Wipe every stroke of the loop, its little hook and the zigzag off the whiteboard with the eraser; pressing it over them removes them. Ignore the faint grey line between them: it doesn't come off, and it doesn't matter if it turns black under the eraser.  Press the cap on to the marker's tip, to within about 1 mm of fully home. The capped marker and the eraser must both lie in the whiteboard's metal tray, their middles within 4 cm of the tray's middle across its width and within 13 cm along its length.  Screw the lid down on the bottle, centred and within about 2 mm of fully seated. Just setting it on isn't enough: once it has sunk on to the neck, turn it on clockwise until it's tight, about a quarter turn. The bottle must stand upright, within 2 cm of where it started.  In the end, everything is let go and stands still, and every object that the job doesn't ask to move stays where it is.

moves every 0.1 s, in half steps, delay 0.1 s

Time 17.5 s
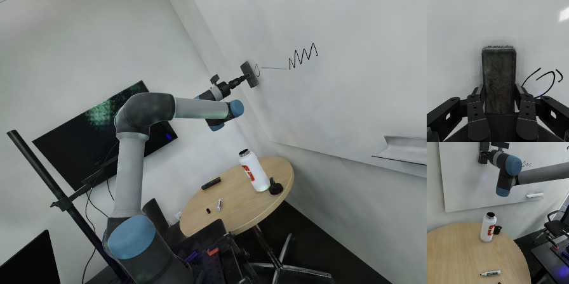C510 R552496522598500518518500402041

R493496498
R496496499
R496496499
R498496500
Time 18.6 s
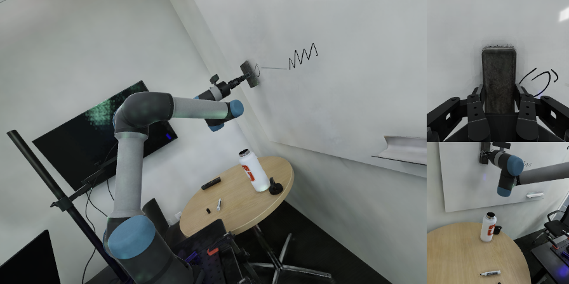C510 R551496519598500518518500402041

R517500452
R516500450
R516500450
R516500450
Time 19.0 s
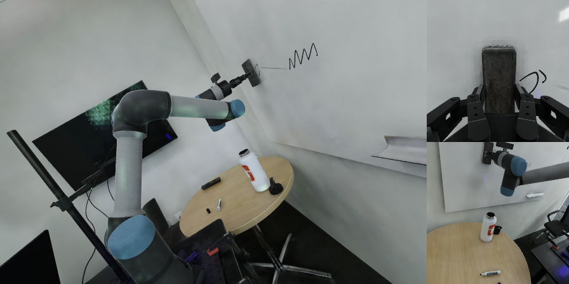C510 R553496514598500519519500402041

R516500449
R518500448
R517502446
R517502446
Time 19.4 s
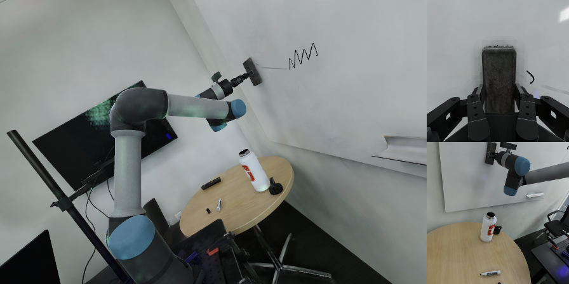C510 R554495509598500519519500402041

R519502444
R519502444
R519502444
R519504444
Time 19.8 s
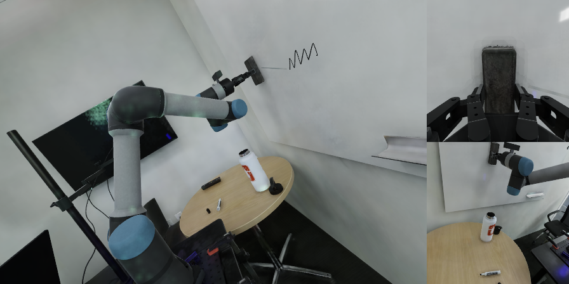C510 R555495503598500519519500402041

R519506444
R519508444
R519508444
R520508441
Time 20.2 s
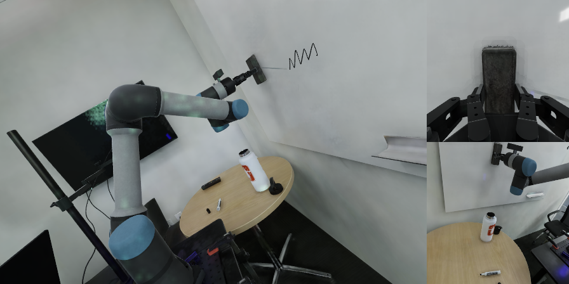C510 R556495498598500519519500402041

R520510441
R520510441
R520510441
R520512441
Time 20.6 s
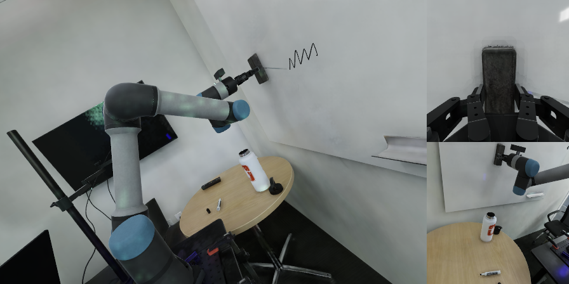C510 R557496492598500520520500402041

R520512441
R520514441
R520514439
R520514439
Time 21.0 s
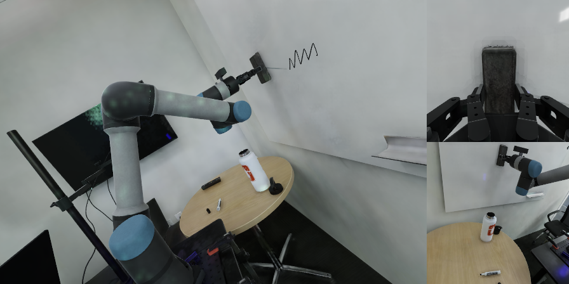C510 R558497486598500520520500402041

R520514439
R520514439
R518514442
R518516442
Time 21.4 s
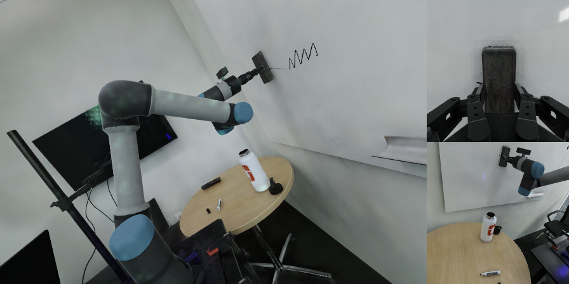C510 R559498481598500520520500402041

R518516442
R518516442
R518516442
R518516442
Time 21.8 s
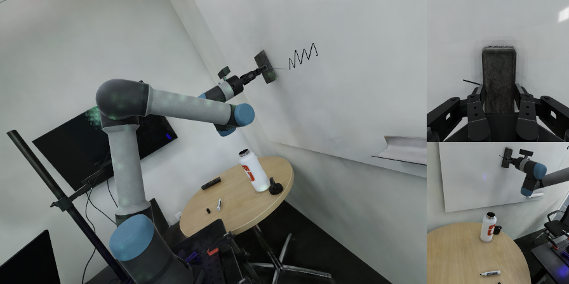C510 R560499475598500519519500402041

R518514442
R518514442
R518514442
R518514442
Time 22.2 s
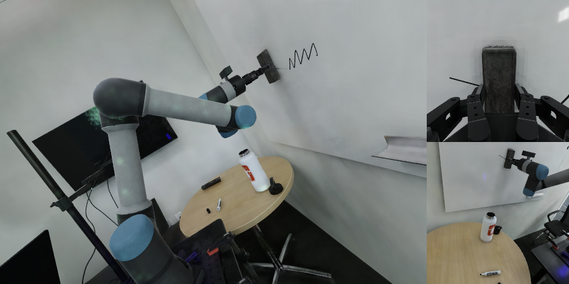C510 R561500469598500519519500402041

R518516442
R518516442
R518516440
R518516440
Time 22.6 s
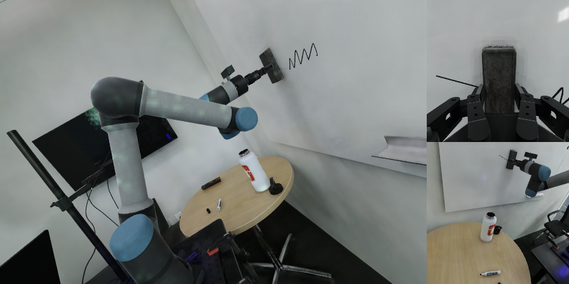C510 R562501463598499520520500402041

R518516440
R518516440
R516516442
R516514442
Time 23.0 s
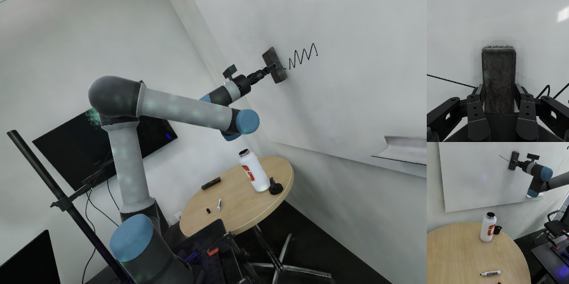C510 R563502457598499519519500402042

R516514442
R516514442
R516514442
R516512442
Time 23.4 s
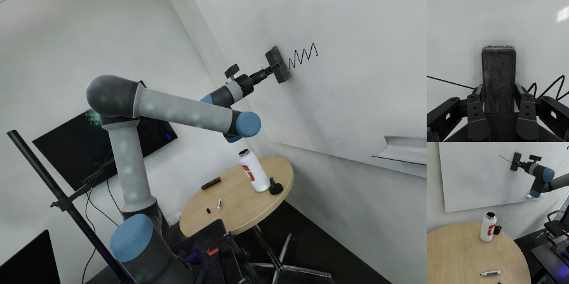C510 R564503452598500519519500402042

R516512442
R516512442
R516512442
R516512442
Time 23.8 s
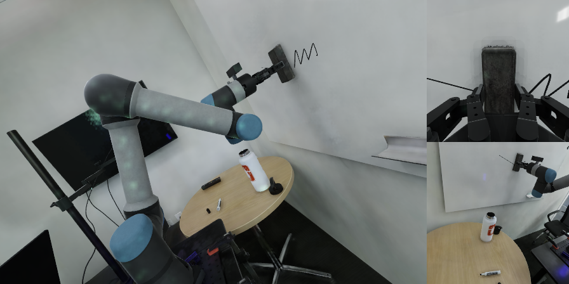C510 R565504446598499519519500402042

R516510442
R516508442
R516508440
R516506440
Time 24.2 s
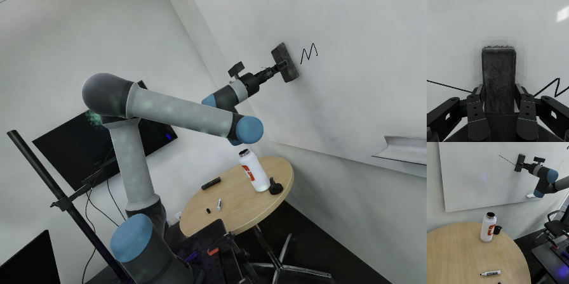C510 R566504440598499519519500402042

R516506440
R516506440
R516506442
R516506442
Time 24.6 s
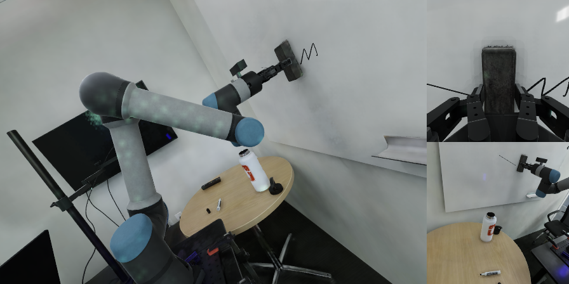C510 R567504434598500519519500402042

R516506442
R516506440
R515506438
R515506438
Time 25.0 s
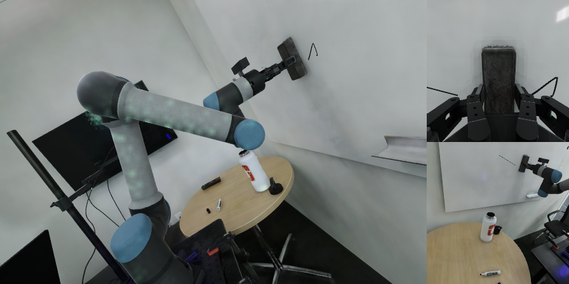C510 R568504429598499519519500402042

R515506438
R513506439
R514506441
R514506441
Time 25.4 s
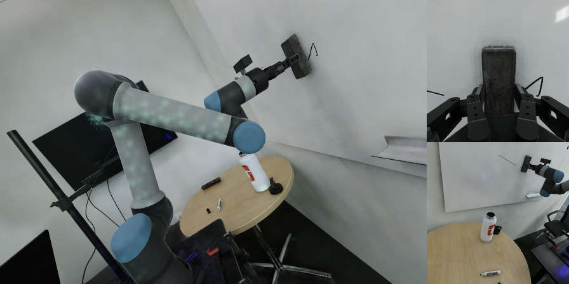C510 R569504422598500519519500402042

R514506443
R514504443
R514504443
R514504443
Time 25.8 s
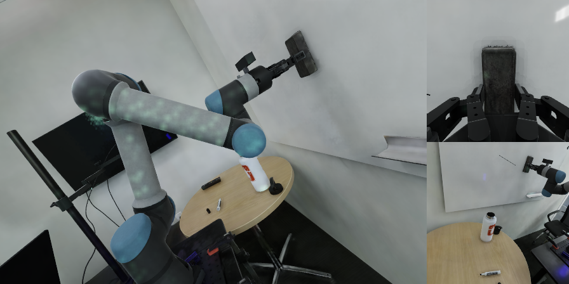C510 R571504416598500519519500402042

R514504443
R514506443
R514506443
R485484450
